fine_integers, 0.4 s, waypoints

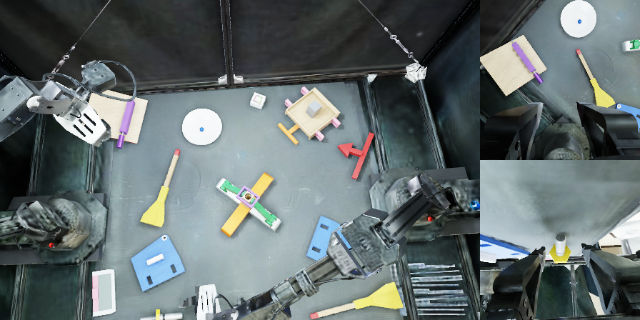R -250 156 31, -1 65 -76, -100 -3 -2, 46. L 174 298 277, 16 -16 -97, -72 -69 -1, 43. Camera -160 -4 981, 32 -1 -95, -7 -100 -1
-24960,15646,3055,-18378,17799,6622,4567,17431,29781,27750,27958,-11930,3305,4285

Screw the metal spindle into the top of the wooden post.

-24980,17170,1926,-18345,17707,6696,4550,17430,29782,27747,27963,-11914,3304,4274
